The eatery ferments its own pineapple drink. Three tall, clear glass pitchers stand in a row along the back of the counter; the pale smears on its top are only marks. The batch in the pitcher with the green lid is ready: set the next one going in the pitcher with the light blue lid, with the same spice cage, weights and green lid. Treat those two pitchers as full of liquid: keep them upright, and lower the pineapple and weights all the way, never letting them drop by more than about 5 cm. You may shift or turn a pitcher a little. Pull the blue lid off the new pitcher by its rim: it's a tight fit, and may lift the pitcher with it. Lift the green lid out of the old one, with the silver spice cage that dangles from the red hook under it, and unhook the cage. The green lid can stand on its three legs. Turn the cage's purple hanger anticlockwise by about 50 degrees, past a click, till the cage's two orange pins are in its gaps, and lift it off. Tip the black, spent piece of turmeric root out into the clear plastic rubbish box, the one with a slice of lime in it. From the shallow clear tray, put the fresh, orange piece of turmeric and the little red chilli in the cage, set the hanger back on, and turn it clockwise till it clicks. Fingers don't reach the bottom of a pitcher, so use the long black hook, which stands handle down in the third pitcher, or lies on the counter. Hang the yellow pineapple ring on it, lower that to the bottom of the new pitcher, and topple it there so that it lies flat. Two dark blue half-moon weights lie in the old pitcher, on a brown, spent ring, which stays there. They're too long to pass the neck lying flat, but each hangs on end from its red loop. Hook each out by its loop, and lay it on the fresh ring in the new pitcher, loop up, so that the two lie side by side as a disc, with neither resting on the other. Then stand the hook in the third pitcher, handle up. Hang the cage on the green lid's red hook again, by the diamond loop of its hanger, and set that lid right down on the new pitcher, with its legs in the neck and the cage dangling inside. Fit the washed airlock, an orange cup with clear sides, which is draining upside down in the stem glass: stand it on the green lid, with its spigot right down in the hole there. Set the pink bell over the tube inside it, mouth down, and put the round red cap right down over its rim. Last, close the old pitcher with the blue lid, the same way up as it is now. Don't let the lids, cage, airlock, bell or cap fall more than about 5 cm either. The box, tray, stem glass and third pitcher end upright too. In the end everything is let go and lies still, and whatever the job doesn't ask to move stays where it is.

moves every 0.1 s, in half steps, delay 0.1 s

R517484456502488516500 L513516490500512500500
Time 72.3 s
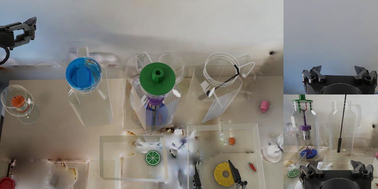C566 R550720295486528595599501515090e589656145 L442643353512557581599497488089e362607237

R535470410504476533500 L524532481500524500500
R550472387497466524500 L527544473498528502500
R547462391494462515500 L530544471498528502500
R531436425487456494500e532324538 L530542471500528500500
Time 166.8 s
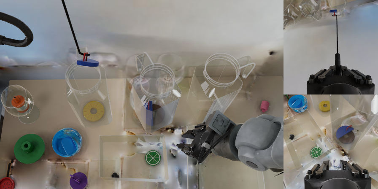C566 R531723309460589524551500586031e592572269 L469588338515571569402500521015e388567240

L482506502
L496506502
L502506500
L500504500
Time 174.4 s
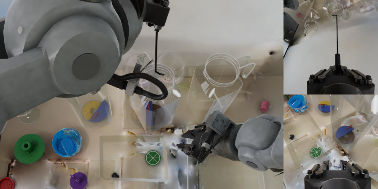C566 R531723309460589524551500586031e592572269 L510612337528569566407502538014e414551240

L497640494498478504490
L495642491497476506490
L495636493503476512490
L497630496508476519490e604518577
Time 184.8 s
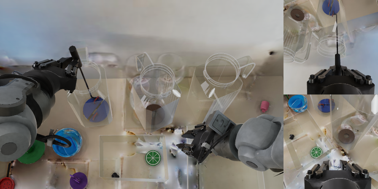C566 R531723309460589524551500586031e592572269 L466668342512565575402498518014e378590257

L499500488503468506490
L501472488503484504490
L509444491
L515404492502508502490e493458445
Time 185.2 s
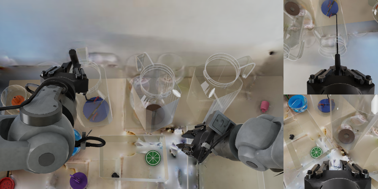C566 R531723309460589524551500586031e592572269 L466665340500565576400494504014e388583264

L521382490498514504490e487454428
L523360493498516504490
L521356494498516502490
L514350498502516500490
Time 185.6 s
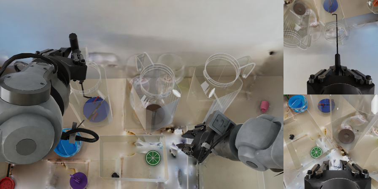C566 R531723309460589524551500586031e592572269 L470644336505569573402491515014e385576252

L510348499504514500490
L508350497504512500490e503472444
L510348499504512498490e508470449
L542388505505514493490
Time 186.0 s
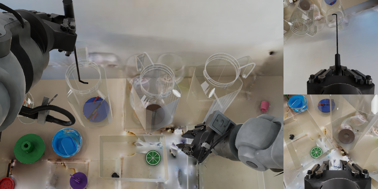C566 R531723309460589524551500586031e592572269 L473612334513569571405489528014e385571243

L577426511504516486490
L613474512500518482490
L635494518501518478490
L641510517499520478490
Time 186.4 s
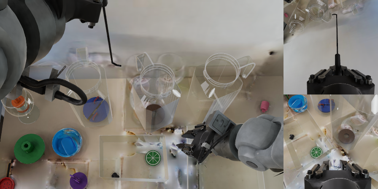C566 R531723309460589524551500586031e592572269 L495604337530565570408501539014e392567246

L641508517499522478490e558484553
L639506519499520478490e564486552
L635508520498518480490
L613538518498518486490
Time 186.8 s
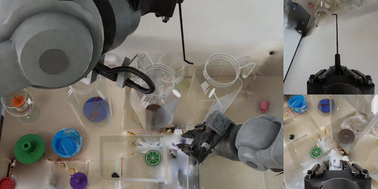C566 R531723309460589524551500586031e592572269 L521605340548560564415513551014e402565257

L587564515499518494490
L557600513498518504490
L539620513497518512490
L529632510494518513490e537522545
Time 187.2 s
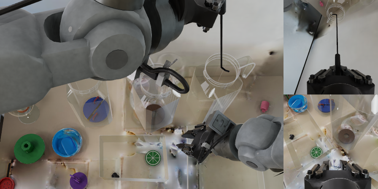C566 R531723309460589524551500586031e592572269 L538620343558559557423515563014e412568269

L531630508495518511490e541522545
L527624511493514511490
L527622511491512511490
L527618511491510509490
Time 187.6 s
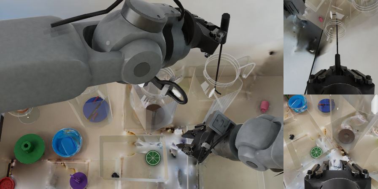C566 R531723309460589524551500586031e592572269 L545645344559566547431512571014e420574279

L527618511489510509490
L514600516489506505490
L501582522492502501490
L496558520e492554531
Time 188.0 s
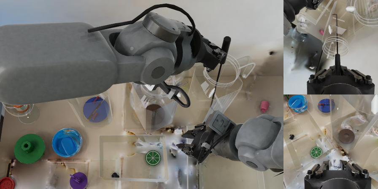C566 R531723309460589524551500586031e592572269 L550667346559571538435514575014e427583288

L495544509496498500490e487552527
L498520504496498498526
L500502504498500498526
L500498502500500500521
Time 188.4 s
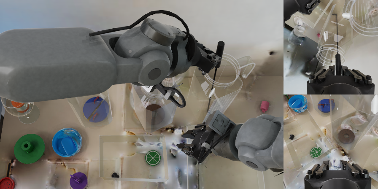C566 R531723309460589524551500586031e592572269 L549675348559572536435516574026e426590292

L500498502500500500506
hold
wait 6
R481478490505488505505 L472472484498498498500
R462456477509476509505 L443442469494496497500
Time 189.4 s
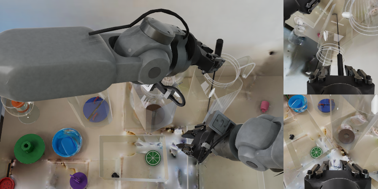C566 R530722309459588524550500587031e592572268 L548674348559572536435516574039e423590291

R455446470509472509509 L410444463473482487500
R455444472511472509507 L396466459453470476500
R455444474509470509512 L380488459443460473500
R455444474505470509509 L380494455441456471500
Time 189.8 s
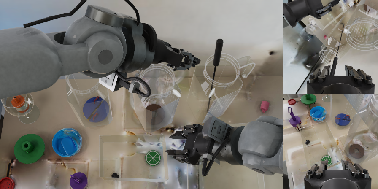C566 R521712303449584520532497595041e592567261 L530665341563572528428542555039e403589282

R456442481503470506514 L381508451443452469500
R456440485501470506510 L383516450446448467500e388536408
R455436489500470504508 L388528440448448465500e390548394
R457436491498470504500 L391536438452446464500
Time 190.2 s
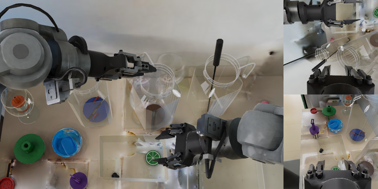C566 R512701298442581507511499599055e591563256 L505666331572566524432573504039e379598265

R457436491500470504500 L396550431454444460505
R459436493499470506500 L402556428457444458505
R474460497500482504500 L410566427457444455500
R491486507 L414568429459444453500
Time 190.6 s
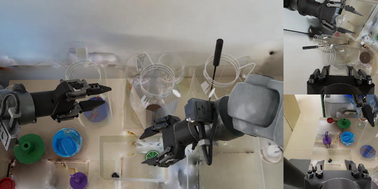C566 R504689295439579493489500599057e589560253 L481677318577550539471582452043e360621230

L416572431461444453500
L415572435462442451500
L416576444462442451500
L413580449462442451500
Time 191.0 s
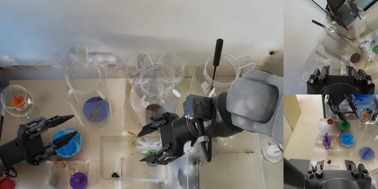C566 R504689295439579493489500599057e589560253 L464689308572539557517570431044e360642195

L411580455461440453500
L406582462461438455500
L405582470461438457500
L400584474461438457500
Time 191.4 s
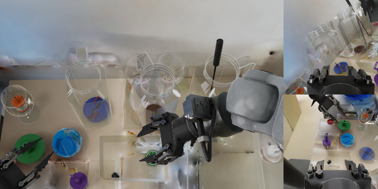C566 R504689295439579493489500599057e589560253 L446704300555534576567537435044e375648166

L400580478465438457500
L399580482465436457500
L443548489479464475500
L486514498497492494500
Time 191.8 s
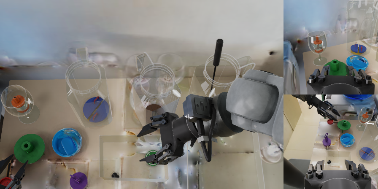C566 R504689295439579493489500599057e589560253 L426719297530542586594500466044e386650154

L504498502
L504500500
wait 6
L511514529500502500500
L519528559500504500500
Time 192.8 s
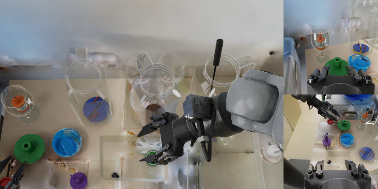C566 R504689295439579493489500599057e589560253 L426721298530542586595498468044e386652155

L519526561
L515524546
L507514523498500500467
L501506508498500500467
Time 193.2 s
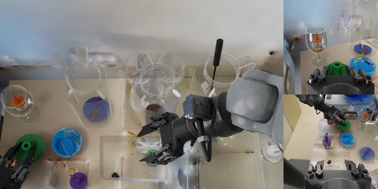C566 R504689295439579493489500599057e589560253 L430725308531542585594498466039e380661165

L498502502500500500477
L498500500500500500487
L498500500500500502487
L498500500500500502487
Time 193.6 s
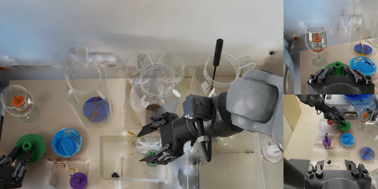C566 R504689295439579493489500599057e589560253 L430725308531542585594498466024e378660166

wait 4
L506468499500504500490
L517436496500508500490
L560426489502530500490
L597436481502548498490
L607444479502554500490
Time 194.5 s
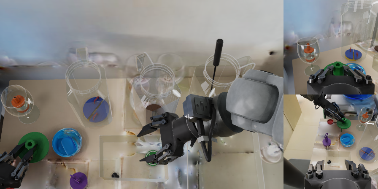C566 R504689295439579493489500599057e589560253 L440713305548542577586498448024e374655171

L611446479500556500490
L613448479500558500490e436460609
L611448479504558500490e436448633
L594458473502550500490
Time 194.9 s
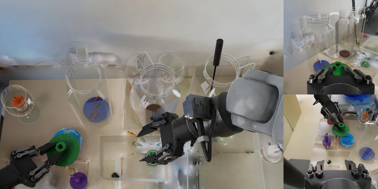C566 R504689295439579493489500599057e589560253 L461704300572542555562498421024e364648186

L579468467500544502490
L531488457502526500490
L490504450502508500490
L485506470
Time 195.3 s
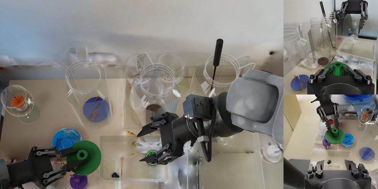C566 R504689295439579493489500599057e589560253 L471701291583543536540499408024e359642199

L499496492
hold
hold
hold
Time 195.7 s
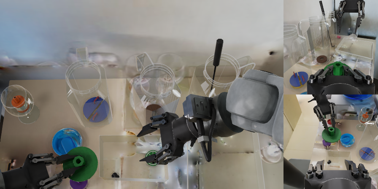C566 R504689295439579493489500599057e589560253 L471700290583542536540499409024e361646192

L495500489
L489500478
L485498476
L487496476
L488492480
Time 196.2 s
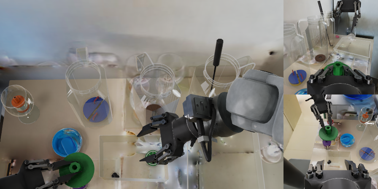C566 R504689295439579493489500599057e589560253 L468700286583542536540499408024e364648185

L490486481
L493482491
L498478498
L503472504
